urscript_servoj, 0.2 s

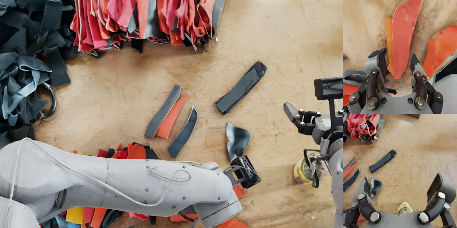R joints -88 -80 92 -125 -76 -3 63, 462 -237 205, 81 14 -57, 16 -99 -2, 121. L joints 18 -81 16 -93 18 29 -65, 261 -33 29, 3 -6 -100, -87 -50 0, 45. Camera 191 50 1025, 27 1 -96, 4 -100 0
servoj([-1.5435, -1.3984, 1.6140, -2.1890, -1.3344, -0.0594, 1.0988]) # right
rq_move(0) # right
servoj([0.3162, -1.4134, 0.2748, -1.6241, 0.3202, 0.5120, -1.1307]) # left
rq_move(159) # left

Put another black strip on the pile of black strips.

servoj([0.2596, -1.3206, 0.1817, -1.7331, 0.2667, 0.5849, -1.1668]) # left
rq_move(124) # left
